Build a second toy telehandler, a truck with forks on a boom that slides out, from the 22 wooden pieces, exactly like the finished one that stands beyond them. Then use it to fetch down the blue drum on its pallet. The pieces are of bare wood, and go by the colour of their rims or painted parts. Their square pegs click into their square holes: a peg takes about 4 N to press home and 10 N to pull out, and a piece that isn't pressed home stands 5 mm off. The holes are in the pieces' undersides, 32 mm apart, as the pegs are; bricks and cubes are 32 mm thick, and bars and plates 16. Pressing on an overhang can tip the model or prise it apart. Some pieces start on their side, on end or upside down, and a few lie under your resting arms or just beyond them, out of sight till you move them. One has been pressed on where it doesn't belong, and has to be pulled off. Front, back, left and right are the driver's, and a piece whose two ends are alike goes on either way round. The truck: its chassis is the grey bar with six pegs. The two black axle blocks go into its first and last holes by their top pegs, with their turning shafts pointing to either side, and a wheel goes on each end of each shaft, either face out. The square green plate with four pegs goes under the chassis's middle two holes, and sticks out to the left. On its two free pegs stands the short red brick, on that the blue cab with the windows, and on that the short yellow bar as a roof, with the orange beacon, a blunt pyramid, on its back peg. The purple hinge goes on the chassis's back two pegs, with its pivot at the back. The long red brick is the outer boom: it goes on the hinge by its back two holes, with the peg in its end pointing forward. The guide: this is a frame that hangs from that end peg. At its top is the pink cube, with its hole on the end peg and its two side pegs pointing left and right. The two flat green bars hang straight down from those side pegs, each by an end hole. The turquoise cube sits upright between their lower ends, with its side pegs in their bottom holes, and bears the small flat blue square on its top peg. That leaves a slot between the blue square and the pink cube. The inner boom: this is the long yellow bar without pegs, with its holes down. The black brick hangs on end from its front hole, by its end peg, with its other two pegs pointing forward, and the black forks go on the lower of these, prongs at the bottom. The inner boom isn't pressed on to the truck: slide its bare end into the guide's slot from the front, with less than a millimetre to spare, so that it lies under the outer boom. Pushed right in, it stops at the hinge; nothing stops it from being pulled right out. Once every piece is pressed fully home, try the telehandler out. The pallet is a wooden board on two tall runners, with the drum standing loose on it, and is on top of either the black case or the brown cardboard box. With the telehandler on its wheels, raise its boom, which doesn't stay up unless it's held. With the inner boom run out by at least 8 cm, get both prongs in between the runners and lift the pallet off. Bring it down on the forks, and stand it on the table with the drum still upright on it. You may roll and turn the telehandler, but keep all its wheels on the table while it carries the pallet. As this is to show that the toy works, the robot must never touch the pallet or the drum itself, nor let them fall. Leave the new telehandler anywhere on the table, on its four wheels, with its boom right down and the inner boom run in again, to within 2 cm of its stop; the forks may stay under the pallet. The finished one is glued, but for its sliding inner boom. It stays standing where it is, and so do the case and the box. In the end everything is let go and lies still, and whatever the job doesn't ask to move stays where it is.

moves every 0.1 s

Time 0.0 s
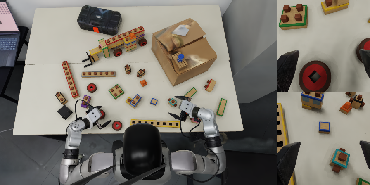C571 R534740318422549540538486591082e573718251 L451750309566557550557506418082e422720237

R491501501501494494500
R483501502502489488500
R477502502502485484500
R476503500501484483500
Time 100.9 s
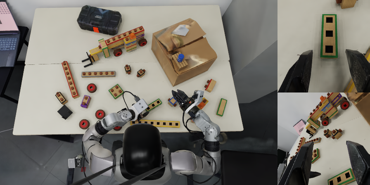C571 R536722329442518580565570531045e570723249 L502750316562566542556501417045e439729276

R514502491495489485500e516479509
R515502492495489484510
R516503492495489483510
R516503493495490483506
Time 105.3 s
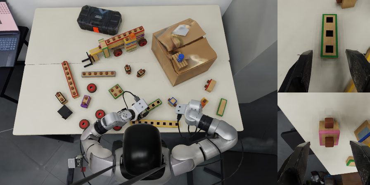C571 R564751303525597493528499596055e575690275 L502750316562566543556501417045e437727276

hold
hold
R502508499
R503516498
R504520498
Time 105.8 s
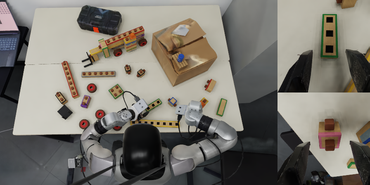C571 R565753303525596493529499596055e575691275 L502750316562566543556501417045e437727276

R503518499
R503515500
R502512500
R501509499
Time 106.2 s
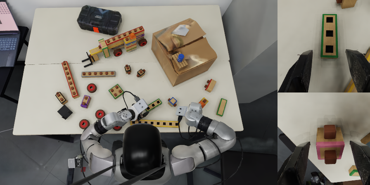C571 R567759303525597494529499596055e575695274 L502750316562566543556501417045e437727276

R500507499
R499504499499500500460
R499502499499500500460
R499501499499500500460
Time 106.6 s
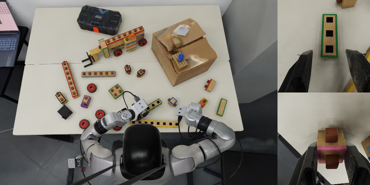C571 R567760303525597494529499596031e575695274 L502750316562566543556501417045e437727276

R499501498499500500469
R499501498499500500469
R499501498499500500469
R499490499
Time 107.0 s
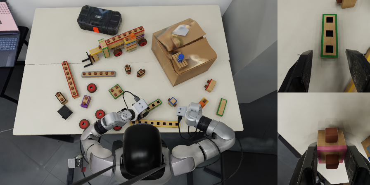C571 R567760303526596493529499596031e575695274 L502750316562566543556501417045e437727276

R498480499
R490471504505502506490
R482470507509505512490
R475471511512506517490
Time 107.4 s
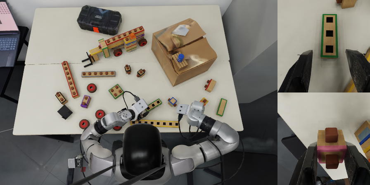C571 R564751304518598498533496594031e577690272 L502750316562566543556501417045e437727276

R472472515514507518490
R472474515514507518490
R473474516515507518490
R474476517515507518490
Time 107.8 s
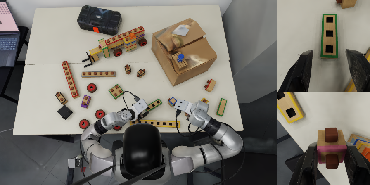C571 R555744308497599511543491590031e578690268 L502750316562566543556501417045e437727276

R474478517516507518490
R474480518516508518490
R474481518516508518490
R476482519517508518490
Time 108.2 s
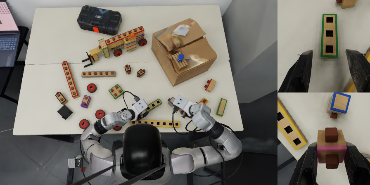C571 R546739312478593528554488583031e579695265 L502750316562566543556501417045e437727276

R478485517516508517490e500523491
R479488516516508517490e499524490
R478490516516507517490
R477494515516507517490
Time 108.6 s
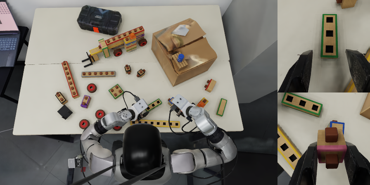C571 R538738317462581546565488575031e578706261 L502750316562566543556501417045e437727276

R478495516516508516490
R479499515515508516490
R480501514516508516490e490524480
R482504515516508515490e489522477
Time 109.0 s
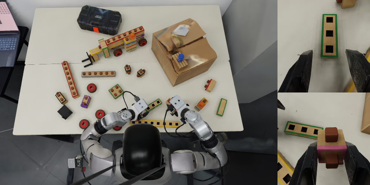C571 R530739321453563562575492566031e573717255 L502750316562566543556501417045e437727276

R478506514516507515490
R479508515516507515490
R482510512514506513490
R485508509511504510490
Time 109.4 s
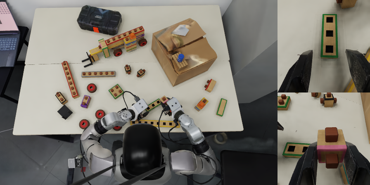C571 R524743325449543574582497558031e567726249 L502750316562566543556501417045e437727276

R487506506509503507490
R489506504507502505490
R491505503506502505490
R492504502505501504490
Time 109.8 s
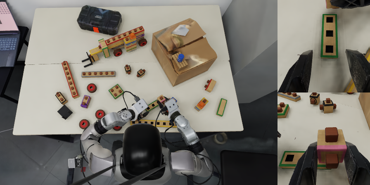C571 R521746327449534579584499554031e563729246 L502750316562566543556501417045e437727276

R492504501505501504490
R492504500505501504490
R492504500504501504490
R493502500504500504490
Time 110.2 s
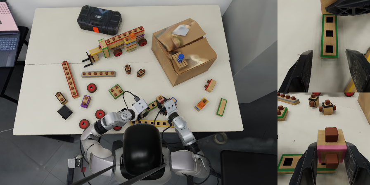C571 R519749328450528582585500552031e560731245 L502750316562566543556501417045e437727276

R494499499502499502490
R495497498
R495497497
R495495498
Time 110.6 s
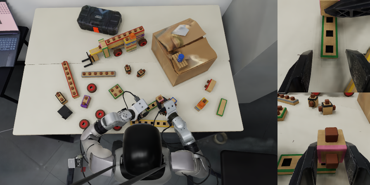C571 R519750329450528582586500552031e560732245 L502750316562566543556501417045e437727276

R495495498
R496496498
R498498499
hold
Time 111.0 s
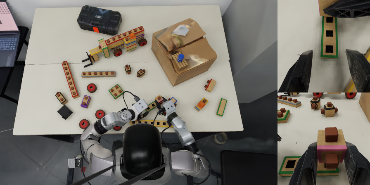C571 R518748328449526582585500553031e559732245 L502750316562566543556501417045e437727276

hold
hold
R500505499501500500490
R500508498
R500509498501501501490
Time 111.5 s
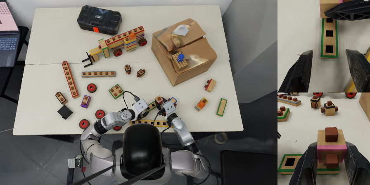C571 R518750328449526582585500553031e559732244 L502750316562566543556501417045e437727276

R500507499
R500506500
R500505500
R500505500
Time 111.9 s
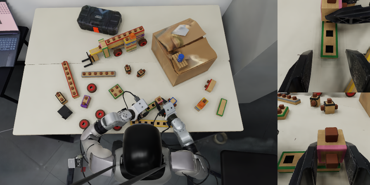C571 R518752327449525583585500552031e558732244 L502750316562566543556501417045e437727276

R500506500
R499507500
R499505500
R500503500
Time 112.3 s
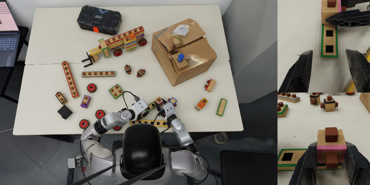C571 R518753327450525583585500552031e558733244 L502750316562566543556501417045e437727276

hold
hold
hold
R500509499498500499490
R501516497496500498490
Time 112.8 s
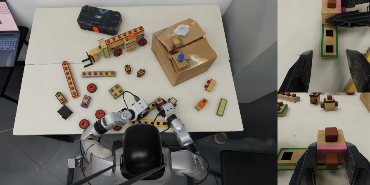C571 R518754327449525583585500552031e558733244 L502750316562566543556501417045e437727276

R501515497496500498490
R502519495494501498490
R503522493492501497490
R503520494493501497490
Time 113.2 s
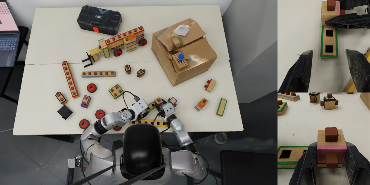C571 R518755327450525583585500552031e557733244 L502750316562566543556501417045e437727276

R503518494493500497490
R503518494493500497490
R503518494493500497490
R504517494493501497490
R502508497497500499490
R499498500501500501490
hold
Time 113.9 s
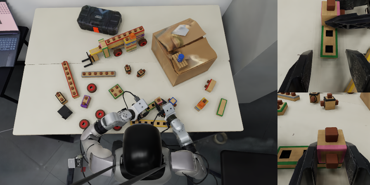C571 R518755328450525583585500552031e557733244 L502750316562566543556501417045e437727276

hold
hold
hold
R500501500499500500516
R500501500499500500516
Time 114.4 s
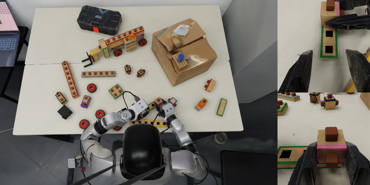C571 R518755327450525583585500552038e557733244 L502750316562566543556501417045e437727276

R500501500499500500513
hold
hold
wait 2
R500488501
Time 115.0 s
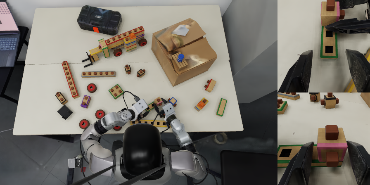C571 R518755327450526582585500552045e558733244 L502750316562566543556501417045e437727276

R500479501501500500500
R504469499499498498500
R509465497496497496500
R518466494491494492500
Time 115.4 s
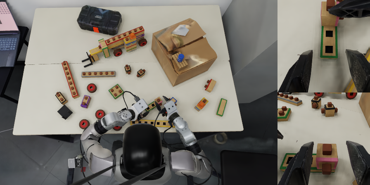C571 R520745327448530580583497555045e563729245 L502750316562566543556501417045e437727276

R524469492488493490500
R530478489485492489500
R532485488484493489500
R534496490484494490510
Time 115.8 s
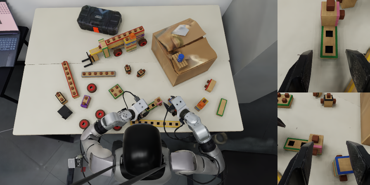C571 R530738323446551567576495565047e573719250 L502750316562566543556501417045e437727276

R531503492486496492510
R526505497490498495506
R520508500492499496500
R516510502494500496500
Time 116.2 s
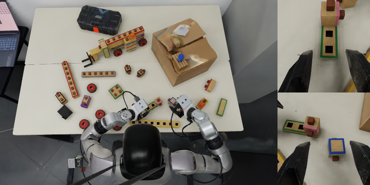C571 R536740321447563557572499569055e577712252 L502750316562566543556501417045e437727276

R514512504495501496500
R513510504496501496500
R512508505497501497500
R512507504498501497500
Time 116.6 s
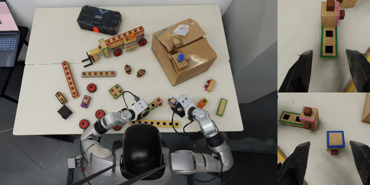C571 R538743321448567552571501570055e577711253 L502750316562566543556501417045e437727276

R512506505498501497500
R512506505498501497500
R511505505498501497500
R509502504500502497500
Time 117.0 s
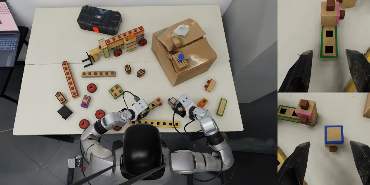C571 R540746321448570549571503571055e577710254 L502750316562566543556501417045e437727276

R508499504
R507498505
R507498505
R507498505
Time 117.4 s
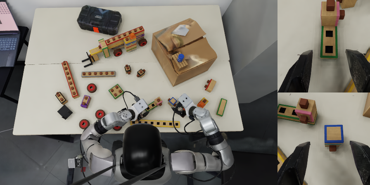C571 R540746321449570549571502571055e577710255 L502750316562566543556501417045e437727276

R507498504
R505499503
R503499501
R501500501
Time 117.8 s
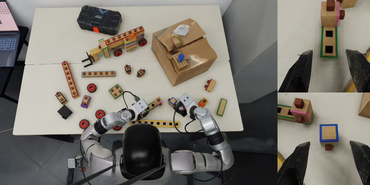C571 R542746322450571551572501570055e577710254 L502750316562566543556501417045e437727276

hold
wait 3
R495506503
R491511507
R489515509
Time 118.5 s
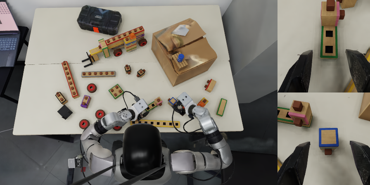C571 R540748324450570551572500570055e576712256 L502750316562566543556501417045e437727276

R491516508
R493514506
R494512504
R495508503
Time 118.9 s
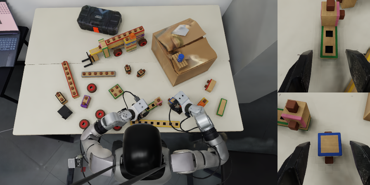C571 R538752326451570551572500569055e575714259 L502750316562566543556501417045e437727276

R496506502
R497503501499499500460
R498501500499499500460
R498500500500499500460
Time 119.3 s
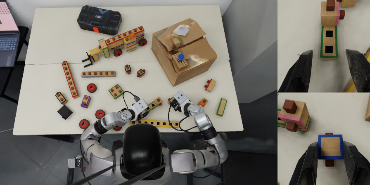C571 R537753327451571551572500570031e574715260 L502750316562566543556501417045e437727276

R499501499500500500470
R499500499500500500470
R499500499499499500470
R500491498 L499494499500503493500
R502481497 L497488498501506486500
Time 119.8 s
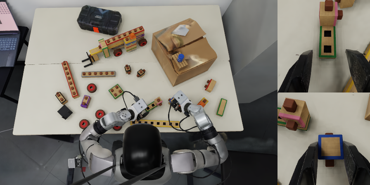C571 R538752326452572550572500570031e575714260 L502750316566564540554497416045e435726275

R495469494501496507490 L496484497502508481500
R487462492502492513490 L498480497503509478500
R482462491502488517490 L497478498504509478500
R479463491503487518490 L494479500504508479500
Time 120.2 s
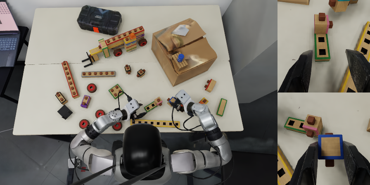C571 R534741323438564545564508577031e576711259 L500745314583545533543486411045e428725267

R478469491502487519490 L494480500503508479510
R479472492502487519490 L493481500503508479510
R479476493502487519490 L492482500503507480506
R479478493502486519490 L491482500503507480500
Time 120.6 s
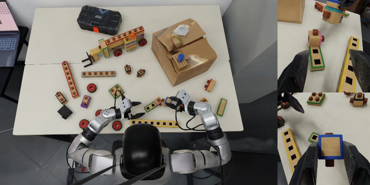C571 R527733321420548535548518586031e576712260 L498739313594522525530479407054e426725262

R478481493502486519490 L494481499502507479500
R478483492502486519490 L495481498502508479500
R478485492502487519490 L497481498501508479500
R478485492501486518490 L498481498501508479500
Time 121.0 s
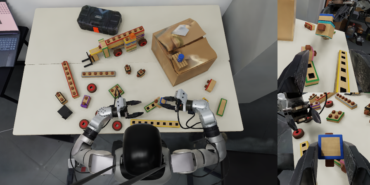C571 R519728318407529521528525593031e573716262 L498732312599497516514476404054e429728262

R480486492501487517490 L501482499501507480500
R483487493501489515490 L503483499501506483500
R486489494501491513490 L503485499500505486500
R488489495501492511490 L501491499500503491500
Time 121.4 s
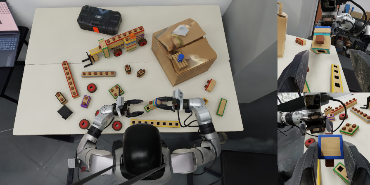C571 R513724316401513509513527596031e570720265 L499727312597479508503475403054e433731263

R491490496501494509490 L500496500499501496500
R492490496500494508490 L499498500
R492490496500495508490 L500498500
R492490496500495508490
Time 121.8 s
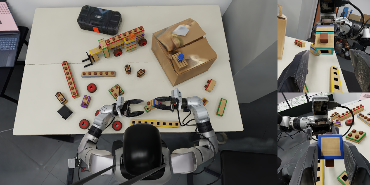C571 R511723315400506503505527596031e568721267 L499727312597477508502475403054e434732263

R492490496501495508490 L500498500
R495492497501496506490
R497494498500498504490
R498495499
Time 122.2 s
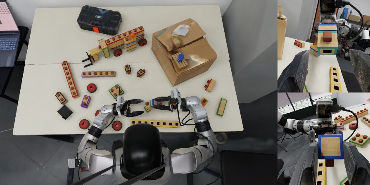C571 R509722315400502500501527596031e567722267 L499726312597476508502474403054e434732263

R498495499
R498495499
R498495499
R498496499
R499498499
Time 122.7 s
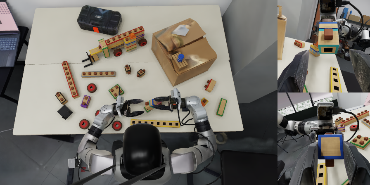C571 R509721314400500500500527596031e567722268 L499726312597476508502474403054e434732263

R499499500
hold
hold
hold
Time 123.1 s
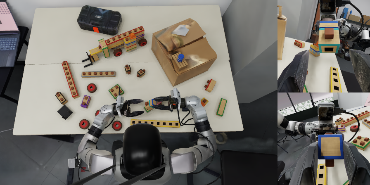C571 R509720314400500500500527596031e567722268 L499726312597476508502474403054e434732264

hold
L507498500
L513497501
L516496501500501500500
L515498501
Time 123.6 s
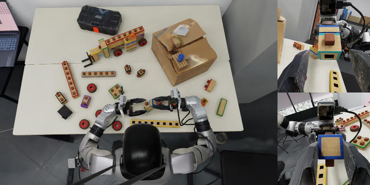C571 R509720314400500500500527596031e567722268 L503725313597475508501474403054e435732265

L512499500
L510500500
L510500499
L510499500
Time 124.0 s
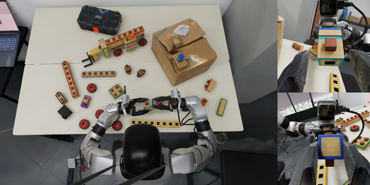C571 R509720314400500500500527596031e567722268 L506724313597476508501474404054e437732266

L510499500
L507499500
L504500499
L503501499
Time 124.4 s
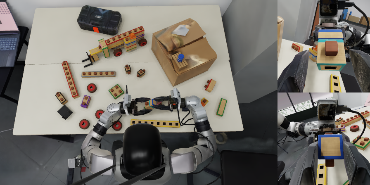C571 R509720314400500500500527596031e567722268 L508724313597476508501473404054e437732267

L502501499501500500460
L502501499500500500460
L501501499500500500460
L501501499500500500469
